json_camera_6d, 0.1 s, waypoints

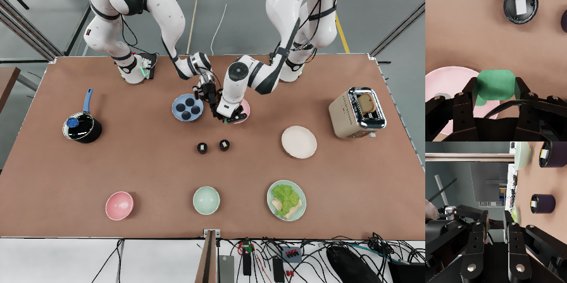R 13 -149 879, 21 92 -33, 1 34 94, 27. L 80 -121 885, -2 33 94, -96 26 -12, 49. Camera 940, -1 -33 -94
{"right": {"position": [0.013, -0.149, 0.879], "rotation": [-0.978, 0.198, -0.062, 0.010, 0.341, 0.940], "gripper": 0.027}, "left": {"position": [0.080, -0.121, 0.885], "rotation": [0.285, 0.906, -0.313, -0.958, 0.262, -0.116], "gripper": 0.049}}

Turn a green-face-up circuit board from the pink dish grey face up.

{"right": {"position": [0.011, -0.153, 0.883], "rotation": [-0.974, 0.218, -0.065, 0.010, 0.329, 0.944], "gripper": 0.026}, "left": {"position": [0.074, -0.100, 0.855], "rotation": [0.231, 0.915, -0.332, -0.973, 0.225, -0.057], "gripper": 0.038}}
